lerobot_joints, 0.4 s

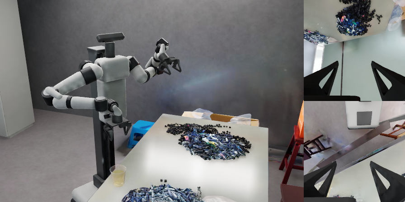R joints -3 73 -7 -141 -24 -49 -91, 346 -176 81, -3 4 -100, 4 100 4, 90. L joints 47 71 126 -141 10 -67 -75, 322 261 360, 81 4 -59, -4 100 0, 89. Torso joints 560. Base. Camera 1554 -974 806, -71 61 -34, 65 76 0
{"right_j1.pos": -2.9, "right_j2.pos": 72.7, "right_j3.pos": -7.2, "right_j4.pos": -140.9, "right_j5.pos": -23.7, "right_j6.pos": -49.5, "right_j7.pos": -90.6, "right_grip.pos": 100, "left_j1.pos": 47.0, "left_j2.pos": 70.9, "left_j3.pos": 125.6, "left_j4.pos": -140.9, "left_j5.pos": 10.4, "left_j6.pos": -67.1, "left_j7.pos": -74.7, "left_grip.pos": 99, "t1.pos": 560.0, "forward.pos": 0.0, "left.pos": 0.0, "turn_left.pos": 0.0}

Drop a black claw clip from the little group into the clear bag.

{"right_j1.pos": -2.9, "right_j2.pos": 72.7, "right_j3.pos": -7.2, "right_j4.pos": -140.9, "right_j5.pos": -23.7, "right_j6.pos": -49.5, "right_j7.pos": -90.6, "right_grip.pos": 99, "left_j1.pos": 47.0, "left_j2.pos": 70.9, "left_j3.pos": 125.6, "left_j4.pos": -140.9, "left_j5.pos": 10.4, "left_j6.pos": -67.1, "left_j7.pos": -74.7, "left_grip.pos": 99, "t1.pos": 560.0, "forward.pos": 19.8, "left.pos": 4.8, "turn_left.pos": -1.4}
